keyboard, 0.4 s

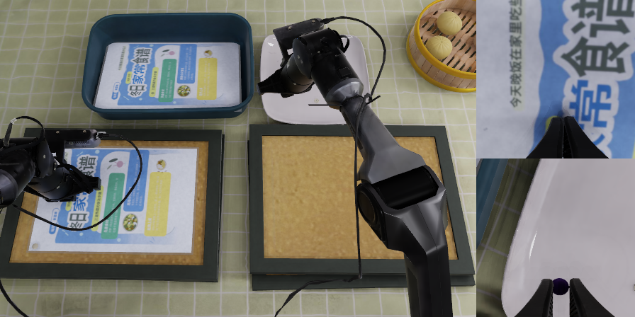R 97 785 513, -12 94 31, 94 1 34, 9. L -315 824 301, -2 99 11, 100 2 2, 0. Camera 866, 0 91 41, 100 0 0

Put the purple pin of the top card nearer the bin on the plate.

R> d31 f17 w28 i1 e4 x9
